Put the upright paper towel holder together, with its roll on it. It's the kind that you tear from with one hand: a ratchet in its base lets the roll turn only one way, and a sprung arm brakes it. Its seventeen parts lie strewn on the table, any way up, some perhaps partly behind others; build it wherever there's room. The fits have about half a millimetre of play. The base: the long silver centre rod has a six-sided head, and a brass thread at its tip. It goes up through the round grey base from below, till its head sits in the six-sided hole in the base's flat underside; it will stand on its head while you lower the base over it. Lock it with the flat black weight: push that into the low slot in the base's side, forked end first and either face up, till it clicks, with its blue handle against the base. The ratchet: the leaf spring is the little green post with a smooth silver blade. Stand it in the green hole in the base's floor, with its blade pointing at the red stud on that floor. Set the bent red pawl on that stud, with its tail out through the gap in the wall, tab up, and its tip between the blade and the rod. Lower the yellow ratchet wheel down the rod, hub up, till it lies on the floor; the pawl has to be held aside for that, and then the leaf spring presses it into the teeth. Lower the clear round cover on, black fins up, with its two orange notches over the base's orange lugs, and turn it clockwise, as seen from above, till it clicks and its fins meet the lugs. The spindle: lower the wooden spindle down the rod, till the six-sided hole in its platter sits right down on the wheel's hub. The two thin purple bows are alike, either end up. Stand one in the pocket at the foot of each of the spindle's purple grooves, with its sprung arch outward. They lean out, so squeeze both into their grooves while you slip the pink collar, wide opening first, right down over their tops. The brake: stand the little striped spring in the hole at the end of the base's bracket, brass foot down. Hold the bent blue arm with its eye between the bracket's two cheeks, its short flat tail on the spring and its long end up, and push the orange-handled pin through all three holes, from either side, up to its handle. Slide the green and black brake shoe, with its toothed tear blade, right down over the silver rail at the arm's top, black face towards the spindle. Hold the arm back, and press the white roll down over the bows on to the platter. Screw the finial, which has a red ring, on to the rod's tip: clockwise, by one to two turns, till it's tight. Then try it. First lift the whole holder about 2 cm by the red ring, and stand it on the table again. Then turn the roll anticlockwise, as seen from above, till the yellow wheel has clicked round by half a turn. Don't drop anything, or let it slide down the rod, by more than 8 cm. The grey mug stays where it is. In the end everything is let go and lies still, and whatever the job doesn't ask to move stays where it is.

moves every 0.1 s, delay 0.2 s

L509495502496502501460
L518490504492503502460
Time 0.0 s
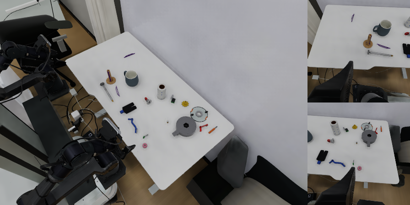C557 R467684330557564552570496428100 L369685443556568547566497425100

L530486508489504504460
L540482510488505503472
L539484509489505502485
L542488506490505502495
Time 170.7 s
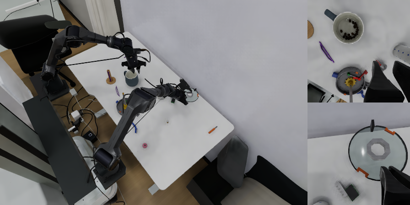C557 R542747429555574538560497420005 L467720459519597514598481499027

R457453543504467489495 L482459532503473482500
R454456542504467489495 L484466526502477484500
R447465540505466489495 L491481515502487490500
R442472538504464488495 L496493507501494495500
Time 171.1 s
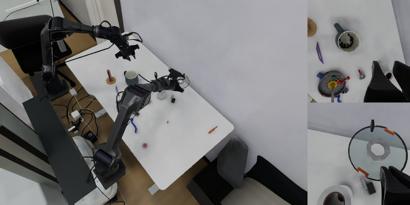C557 R528734442544569558584493445005 L461705470531591527588461528027

R437478535505464487495
R434481532506464487495 L500503501
R433479529508464486495 L501502501
R432477526510466487495 L501502500
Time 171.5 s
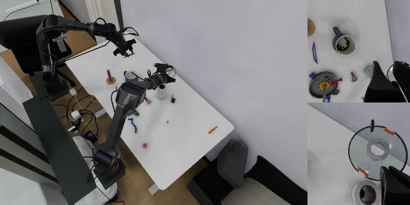C557 R509729452525564573597482483005 L460703472533590530585458533027

R433473523512466486495
R433471520514467485495
R442471516514472487495
R451473513514477489495
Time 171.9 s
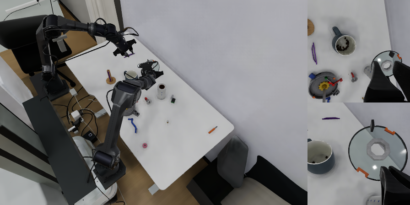C557 R487726459502556583593469519005 L460703472534589530585457532027

R471478509510487494495
R487482507507494498495
R498485505505499500495
R501486504504500501495
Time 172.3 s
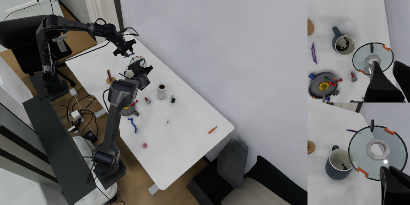C557 R473722461489549586584458535005 L460703472534589530585457532027

R501486504504500501495
R501486504504500501495
R502489504504500501495
R502492503503501501495
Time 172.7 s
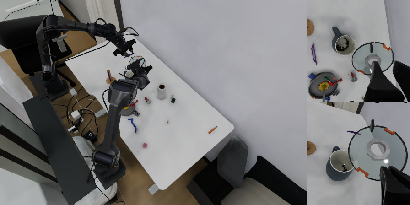C557 R473721461489548587584458534005 L460703472534589530585457532027

R503495502
R502497502
R501498501
hold
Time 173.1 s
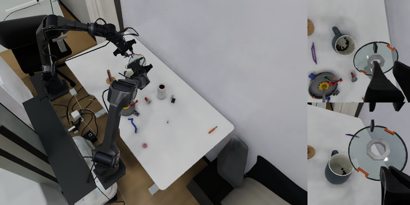C557 R473719462489546588585458533005 L460703472534589530585457532027

hold
L499506506
L499512511500499500500
L500511509
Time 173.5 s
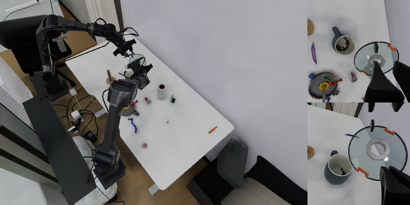C557 R474719462489546588585458533005 L460703472534589530585457532027

L501514508
L501516507
L502516507500499501500
L502515506
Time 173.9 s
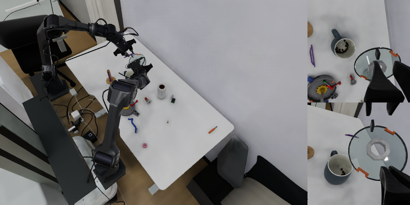C557 R474719462489546588585458532005 L460706475534589530584456533027

L501512505
L502511504
L503511504
L503512503
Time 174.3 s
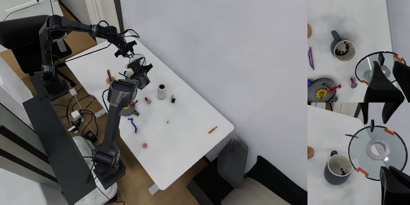C557 R474719462489546588585458532005 L461709477534589531584457533027

L503511503
L502507502
L502504501
L501503501
